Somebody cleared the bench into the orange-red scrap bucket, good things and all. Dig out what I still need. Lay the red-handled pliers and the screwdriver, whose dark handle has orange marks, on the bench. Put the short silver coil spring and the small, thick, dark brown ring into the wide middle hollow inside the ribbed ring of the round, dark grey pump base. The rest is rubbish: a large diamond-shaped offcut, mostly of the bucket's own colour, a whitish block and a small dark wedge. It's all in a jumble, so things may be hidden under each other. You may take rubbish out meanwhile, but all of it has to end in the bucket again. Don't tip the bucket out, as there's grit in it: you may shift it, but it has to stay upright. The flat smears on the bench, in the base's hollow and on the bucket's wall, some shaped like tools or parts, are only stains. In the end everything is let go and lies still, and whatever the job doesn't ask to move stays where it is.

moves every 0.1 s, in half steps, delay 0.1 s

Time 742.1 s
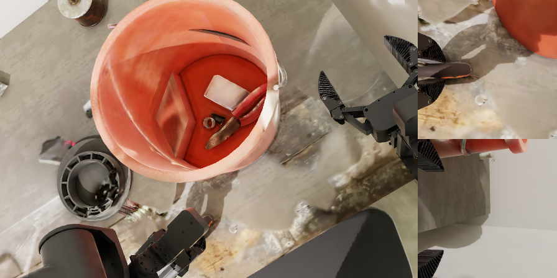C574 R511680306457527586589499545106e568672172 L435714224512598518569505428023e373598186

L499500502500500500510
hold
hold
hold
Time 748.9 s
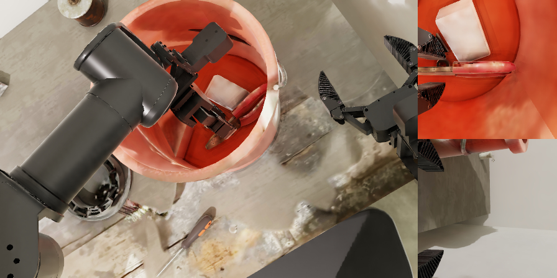C574 R511680306457527586589499545106e568672172 L454706279528594480562466429033e417606227

L505518499e498522496
L505512499e498522496
L506506497499498497466
L503502499501500498466
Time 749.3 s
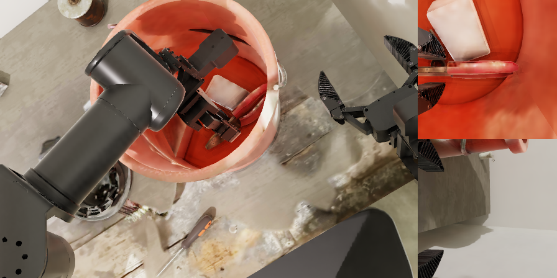C574 R511680306457527586589499545106e568672172 L455709278528594480562467429033e417610227

L500500500500500500476
L499500502500500500491
L499500502500500500491
L499500502500500500491
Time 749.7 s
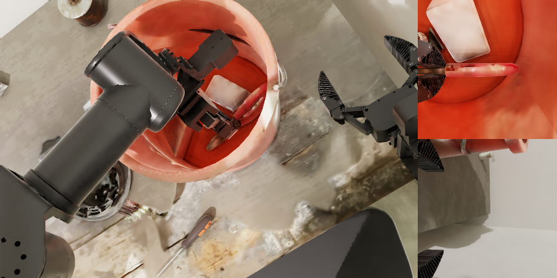C574 R511680306457527586589499545106e568672172 L456709278529594480562466429009e416611226

L492476498
L483450493
L483420497
L491404499
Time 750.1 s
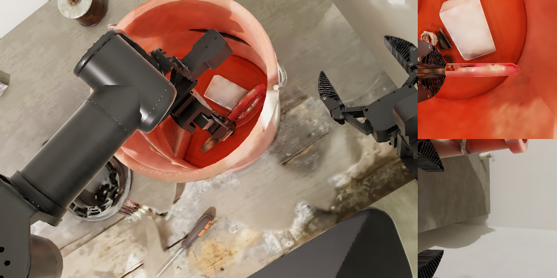C574 R511680306457527586589499545106e568672172 L453704276529594479562466429009e413607226

L499436502
L500476504
hold
hold
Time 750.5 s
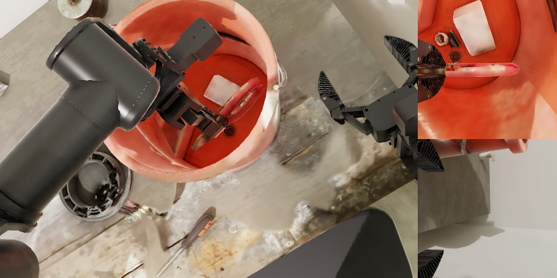C574 R511680306457527586589499545106e568672172 L453693277529594480562466429009e411600225

L497468501503500502491
L495434504506500501491
L491400516515500502491
L485386519523500504491
L481380521525500505491
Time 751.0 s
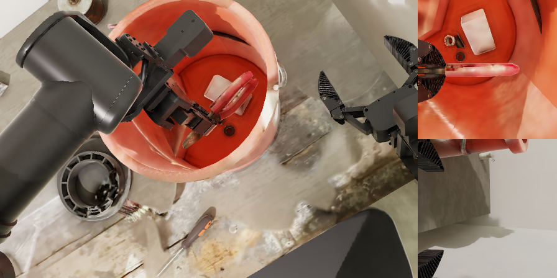C574 R511680306457527586589499545106e568672172 L451683277527595484562470428009e407594223

L479382520525502505491
L466388522528502507491e471422458
L455392522529500510491e469422450
L429404524530498515491
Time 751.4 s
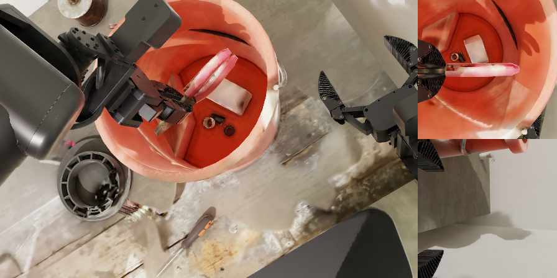C574 R511680306457527586589499545106e568672172 L445658281523597504563488423009e399580214

L419416520532498516491
L423442518527498513491
L434460515523498513491e472470452
L435472513520498514491e477474456
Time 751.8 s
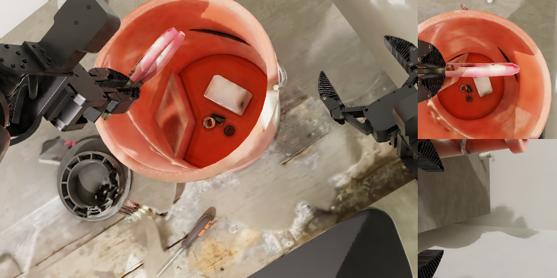C574 R511680306457527586589499545106e568672172 L430643285512596524564510424009e391571203

L454480508511498509491
L451488509512498507491
L438492511515500511491
L424490512518498513491
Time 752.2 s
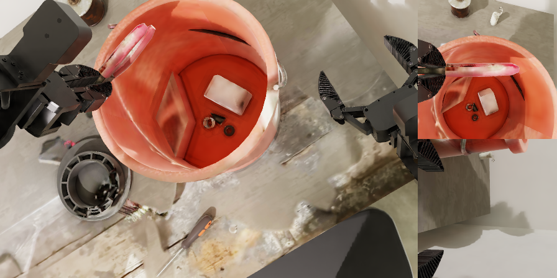C574 R511680306457527586589499545106e568672172 L418640288505594534564523426009e387569197

L455494506512498507491
L455498506510498506491
L441502510515498511491
L425504510515496513491
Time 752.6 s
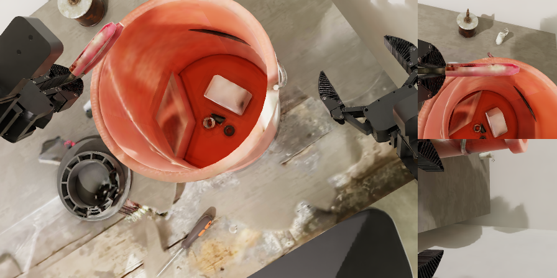C574 R511680306457527586589499545106e568672172 L407639289498590543563534430009e382571191

L456504505509498508491
L455508506509500508491
L440512512512500511491
L426520508514496512491
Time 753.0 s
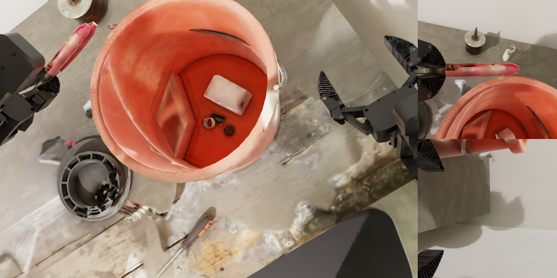C574 R511680306457527586589499545106e568672172 L395641291491586550561545434009e378574186

L457514503509498508491
L460522502508498507491
L447526511510500510491
L434538506510498510491
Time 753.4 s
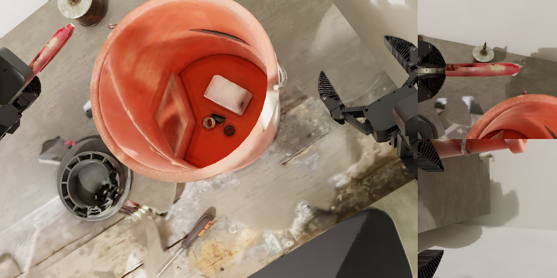C574 R511680306457527586589499545106e568672172 L384644293485581557558554439009e375578182

L460528502506498506491
L464532502505498507491
L455538511507500511491
L446554506507498511491
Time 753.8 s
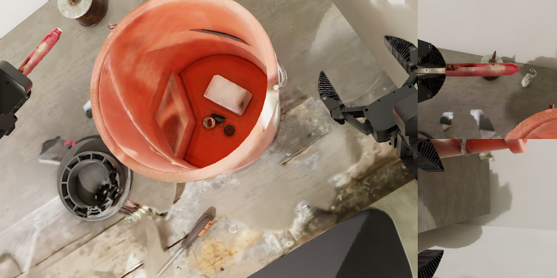C574 R511680306457527586589499545106e568672172 L374651295479576561555561443009e373583179

L461536503506498506491
L468538503504498505491
L461546508504498509491
L455564502504498509491
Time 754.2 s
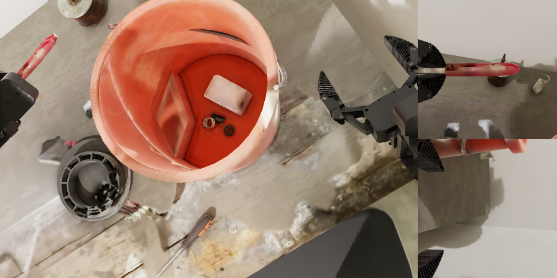C574 R511680306457527586589499545106e568672172 L368657296475572565552566446009e371587178

L471544502503498506491
L476544502501498505491
L470552508502498508491
L466568503500498507491
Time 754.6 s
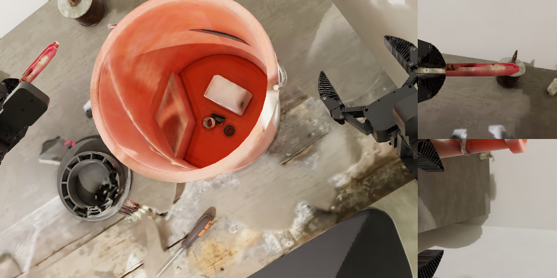C574 R511680306457527586589499545106e568672172 L360669297470569566549571448009e371592180

L479546500
L480544502501500505491
L478554510502500508491
L473574503499498509491
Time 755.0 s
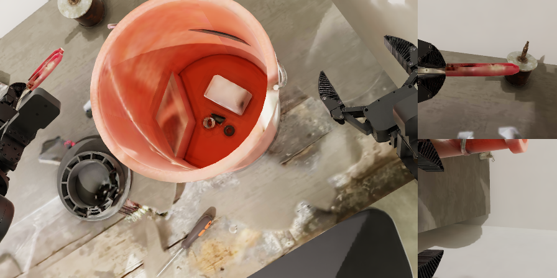C574 R511680306457527586589499545106e568672172 L355680298467567566546573449009e372597183

L481548501
L483546502500500504491
L477554508501500505491
L477566500500498507491
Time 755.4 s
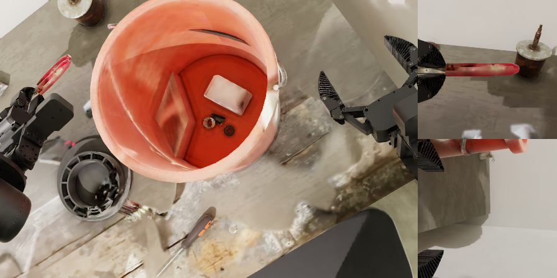C574 R511680306457527586589499545106e568672172 L352689298464566566543575450009e373601187

L482546499499498506491
L492538502
L494534506
L496534502
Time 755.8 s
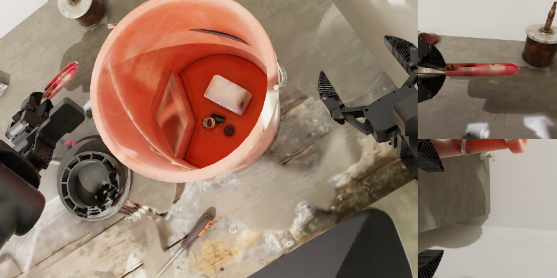C574 R511680306457527586589499545106e568672172 L349701298462565565541575449009e375607191

L496526502
L497518505503500502491
L498514503
L498512503
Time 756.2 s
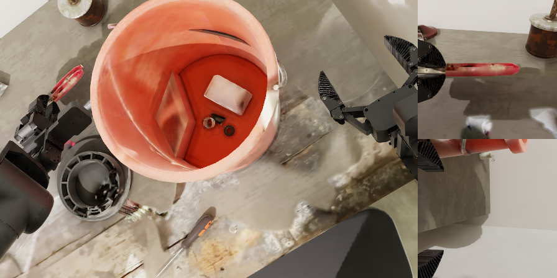C574 R511680306457527586589499545106e568672172 L348707298461565566541576449009e376611192

L497508505
L497506505
L500508504
L500508504
